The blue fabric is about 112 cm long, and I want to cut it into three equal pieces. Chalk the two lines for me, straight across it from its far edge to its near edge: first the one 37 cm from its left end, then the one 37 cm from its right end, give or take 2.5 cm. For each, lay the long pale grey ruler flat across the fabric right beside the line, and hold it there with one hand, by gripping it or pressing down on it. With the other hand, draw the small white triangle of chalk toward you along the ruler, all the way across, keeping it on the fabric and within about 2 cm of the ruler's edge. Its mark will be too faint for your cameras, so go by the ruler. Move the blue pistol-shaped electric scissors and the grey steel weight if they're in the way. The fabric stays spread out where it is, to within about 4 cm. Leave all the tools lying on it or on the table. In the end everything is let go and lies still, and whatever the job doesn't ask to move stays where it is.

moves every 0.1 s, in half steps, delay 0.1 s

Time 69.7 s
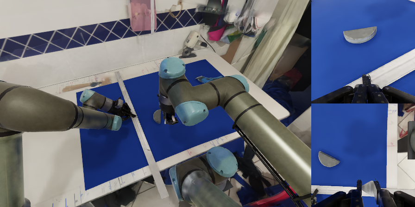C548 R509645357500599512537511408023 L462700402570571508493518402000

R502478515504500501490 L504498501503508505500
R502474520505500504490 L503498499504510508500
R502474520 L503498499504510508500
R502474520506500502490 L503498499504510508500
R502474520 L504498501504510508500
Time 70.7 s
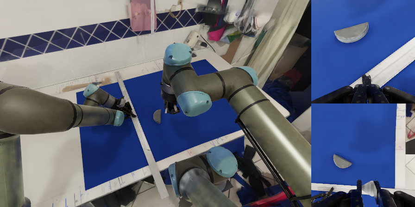C548 R510635365497598519537519409023 L462700402563578503478521405007

R502474521 L504496499503510505500
R500474521506500502490 L504496499504510508500
R502474521 L503498499504510508500
R502474521506500502490 L503498499504510508500
R502480515 L502498501503506505500
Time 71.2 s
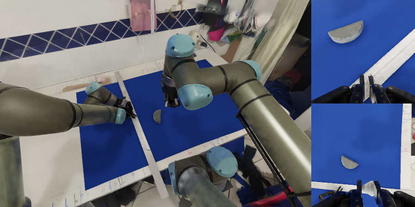C548 R510629369496597523537523410023 L462700401558581500470522407009

R499482516504500501490 L504496501503506505510
R498480518504500501490 L504496501503508505510
R499474523506500502490 L504496499503510505509
R500474521 L503498499505510506500
R500476521503500503490 L503498499504510508500
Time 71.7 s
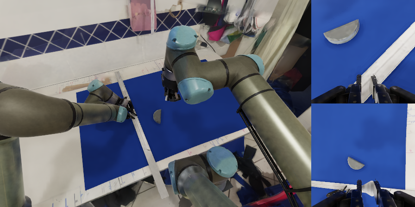C548 R510624373495596526536526411023 L462700401555583498464522409019

R500476521503500503490 L504498501504510508500
R500476521506500502490 L504498501502510507500
R501480517 L504498499503508505500
R501482517504500501490 L503498499503508505510
R498480518 L503498499505508506510
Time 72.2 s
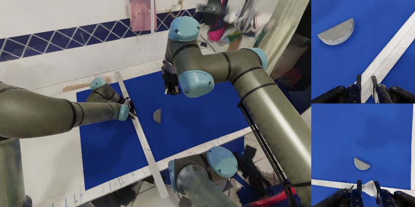C548 R510618377493595530536530412023 L462700401550587496456522413019

R497476522504500501490 L503498499504510508509
R497476522 L504498501504510508500
R497476522504500501490 L504498501502510507500
R497476522504498501490 L502498501503510505500
R497476522506498502490 L503498499505510506500
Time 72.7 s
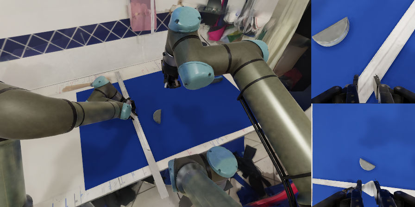C548 R510613382492594532536533413023 L462700401545589495449521417029

R499482516 L503498499503506505500
R498482518 L504498499503506505510
R498480518502500501490 L503500499502508507510
R497476522503500503490 L504498501504510508509
R495476522 L504498499504510508500
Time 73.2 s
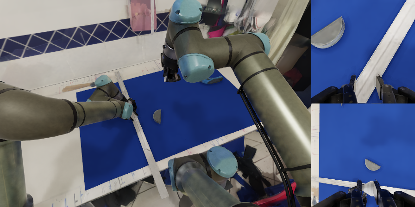C548 R509608386491593535536536414023 L462700400540591494443520420039

R495476523 L504498499503510505500
R495476523502500501490 L503498499505510506500
R497476522504500501490 L502498501504510508500
R497482516 L503500499503508505500
R497482518 L503500499501508504510
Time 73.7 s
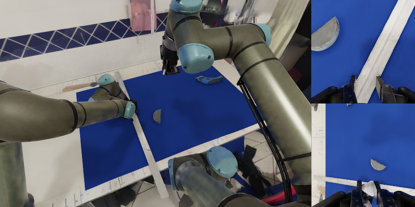C548 R508602391489592537535538415023 L462700400535594494436519426038

R494482519 L504500501503508505510
R495478523502500501490 L502500501504510508509
R495478522 L504500499504510508500
R495476522504500501490 L503500499504510508500
R493476523 L504500499504510508500
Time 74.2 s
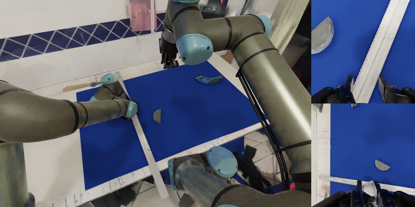C548 R507597395489592538535540415023 L462701400530595494430517430048

R493478521 L502500501504510508500
R495484517 L504498501503506505500
R495484515 L504498501501506504510
R495484517502502501490 L504500499503508505510
R494482519 L504500499503510505509
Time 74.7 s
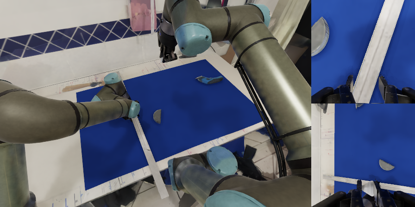C548 R506593399488591539535541416023 L462701400525597494426515434048

R495484517 L503502499503508505500
R493484515 L502500501501506503500
R494488513 L502500501503506503500
R496488513 L504500501503506503500
R496490511 L504500499503504505500
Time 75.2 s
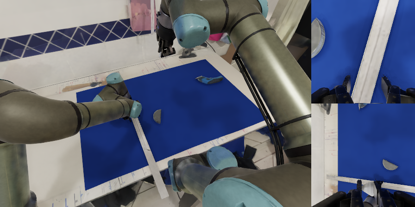C548 R504588403488591540534542416023 L462701400521598494422513439058

R496490511 L503500499501504504500
R497492510
R497494510 L502498501502504501500
R498494508 L504500501502504501500
R498496508
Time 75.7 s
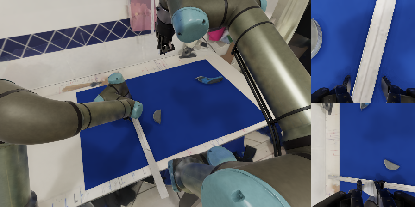C548 R503586405488591540534542416023 L462701400518598495420512442058

R498494506 L503500499501504503500
R499498504
L501504498503512509500
L499504497504518514500
L501504498507522517500
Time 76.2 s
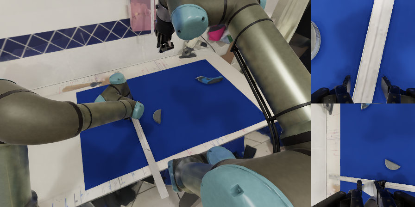C548 R503585405488591540534542416023 L463702399515599495417510446058

L502502501505514510500
L502502501505514510500
L501504498505514512500
L501506498506520514500
L501504498505516512500
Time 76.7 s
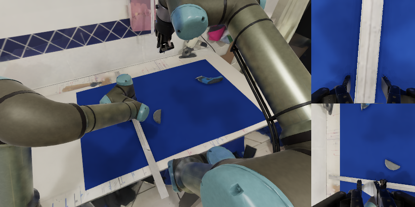C548 R503585406489591540534542416023 L463703399504600498410503457058

L499504497502510507500
L499504497
L499506497
L500508500
L500508500
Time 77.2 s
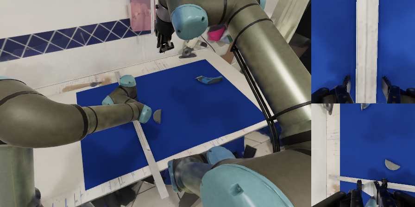C548 R503585406489591540534542416023 L463703399500600500407500462058

L500508500
L500504500
L500504500
L500504500500502500460
L500504500500502500460
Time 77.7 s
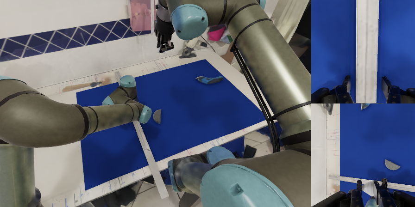C548 R503585406489591540534542416023 L463704399500600500407500462057

L500502500500500500460
L499502497500500500460
L499502497500500500462
L499502497500500500462
L499502497499500502462
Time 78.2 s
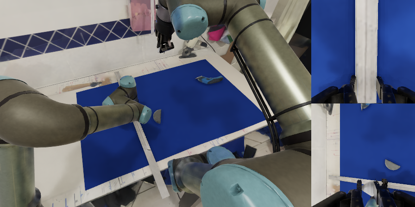C548 R503585406489591540534542416023 L463704399501600500407501463038

hold
hold
hold
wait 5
L499458497
L499414497
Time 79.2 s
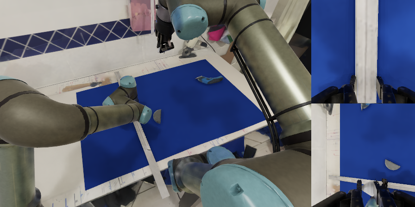C548 R503585406489591540534542416023 L463704399500600500407500462038

L501422503
L503464503
L501496503
L501498503
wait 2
L480498502501492498490
L432498502501468498490
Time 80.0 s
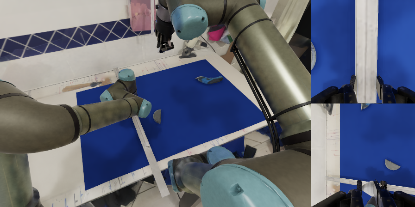C548 R503585406489591540534542416023 L463694399500600500407500462038

L370498499500440500490
L332498493500422500490
L338500487500424500490
L385500487500446500490
L444498493500474500490
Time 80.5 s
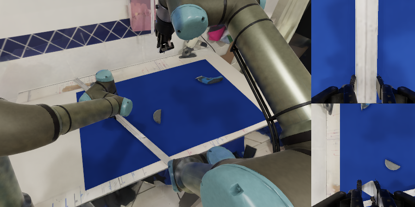C548 R503585406489591540534542416023 L435694398500600500434500425038

L482498498500492500490
L494498498
L494500498
L494500498
L494500498
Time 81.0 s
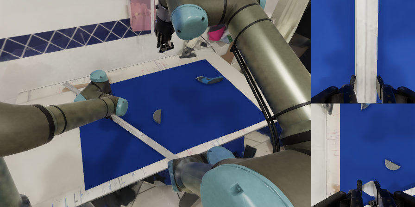C548 R503585406489591540534542416023 L431694397500600500440500420038

L496498501
hold
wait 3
L507500504
L524498518
L551494539500502500490
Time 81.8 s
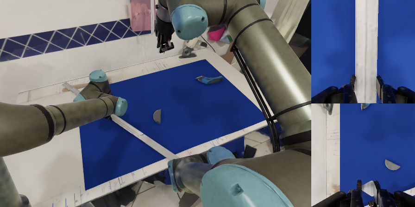C548 R503585406489591540534542416023 L431693398500600500440500420038

L583494556
L611494568500506500490
L633494576
L655494580499506502490
L673496577499506502490
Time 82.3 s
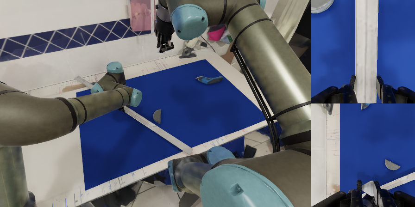C548 R503585406489591540534542416023 L452691412500600500439500421038

L690498570499508502490
L700502557500506500490
L709504543500506500490
L710508526500506500490
L708510511497508501490
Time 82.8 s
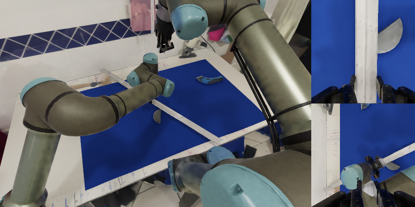C548 R503585406489591540534542416023 L495689427500600500435501424038

L699514495497506501490
L686516481499506502490
L671518470500506500490
L652518464500506500490
L630520461
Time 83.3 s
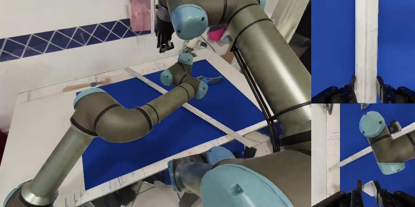C548 R503585406489591540534542416023 L537691425500600500432500427038

L604518462499504502490
L578516466
L548512475
L523508486
L511506493
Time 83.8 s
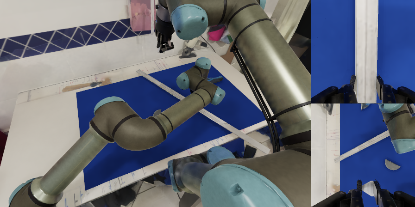C548 R503585406489591540534542416023 L555693420500600500431500428038

L508506494
L506508494
L506506494
L504504495
L503504497
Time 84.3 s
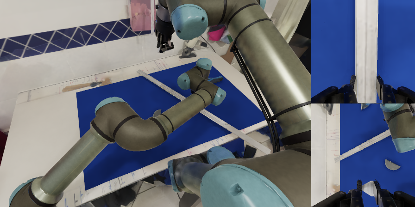C548 R503585406489591540534542416023 L556693419500600500430500428038

hold
hold
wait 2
L507502498500512500490
L511504497500524500490
L516506495500534500490
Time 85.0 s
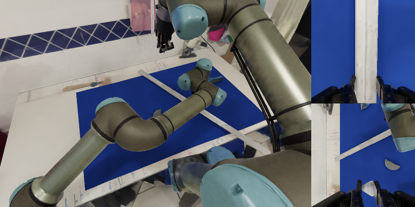C548 R503585406489591540534542416023 L557694418499600500428499431038

L516506495500534500490
L516510495500534500490
L516512497500534500490
L514518496500528500490
L512520495500522500490
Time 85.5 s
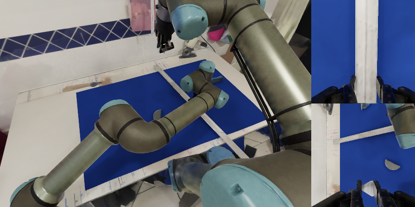C548 R503585406489591540534542416023 L560696417499600500413499451038

L509520497501516498490
L505520497500510500490
L503520499498506499490
L502514501
L500514500
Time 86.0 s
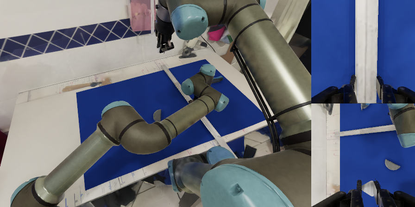C548 R503585406489591540534542416023 L562702417500600500407499462038

L499510504
L497512501
L497508501
hold
L499498502500502500520
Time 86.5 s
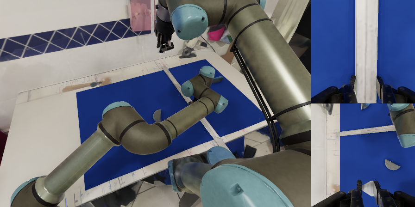C548 R503585406489591540534542416023 L562704416500600499407500462038

L499496504500502500520
L499496502500500500520
L497500501500500500514
hold
hold
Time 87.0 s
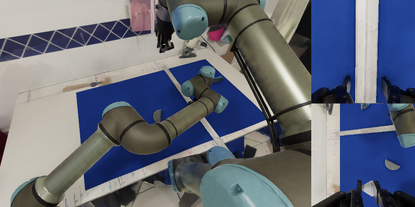C548 R503585406489591540534542416023 L562704416500600499407499463057

L499494502
L499496502
L499496502
L499496502
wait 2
L499478502
L499458502
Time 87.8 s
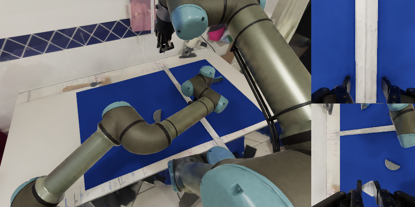C548 R503585406489591540534542416023 L562704417500600499407499463057

L500464500
L500486500
hold
hold
L498504499
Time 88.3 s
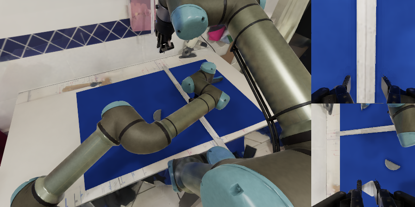C548 R503585406489591540534542416023 L563698417500600500407500463057

L498504499
L498504499
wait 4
L499502502501498498460
L499502504501496498460
L499498504499494496460
L500494506499494496460
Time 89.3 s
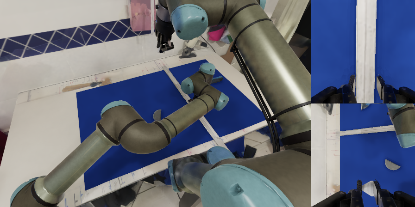C548 R503585406489591540534542416023 L562699417500600499407500462034

L500494506499494496473
L498496506499494497485
L501496504499496497500
L500498506499496496500
L499502504497496495500
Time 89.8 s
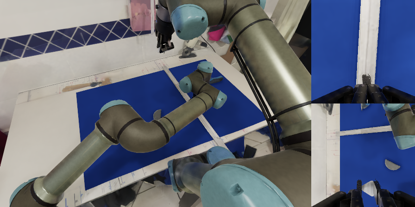C548 R503585406489591540534542416023 L562698418503600499409502458000

L496504505497494497500
L498494506499494497500
L501496504499494497500
L499504504
L501498504499496496500
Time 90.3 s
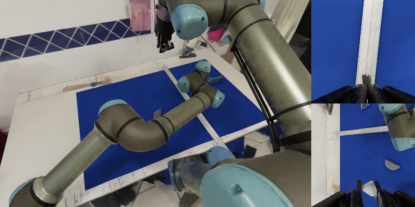C548 R503585406489591540534542416023 L561699419506600497411504454000

L498502506499496496500
L499502504499494496500
L498494506499494496500
L499496504499494497500
L498496506499494497500
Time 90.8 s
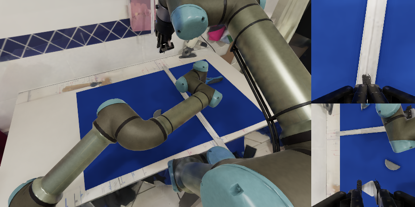C548 R503585406489591540534541416023 L561699420509600497413506451000

L500496506499496497500
L498502506497496497500
L499502504497496495500
L499502504499494496500
L499502504499494497500
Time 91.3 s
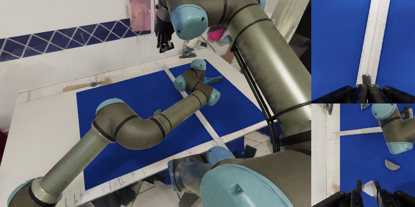C548 R503585406489591540534541416023 L560699422512599496415507448000

L500494506499494497500
L498496506
L497504503499496497500
L499504504499496496500
L499502504497494495500
